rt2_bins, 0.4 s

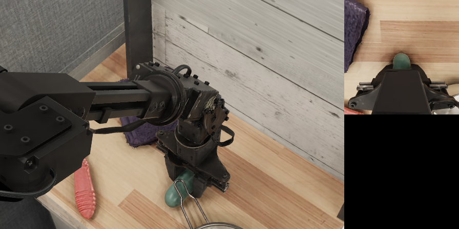R 312 16 14, 1 1 -100, 2 -100 -1, 24. Camera 37 -189 596, 46 39 -80, 65 -76 0

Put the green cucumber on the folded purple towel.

0 135 136 130 129 127 127 208
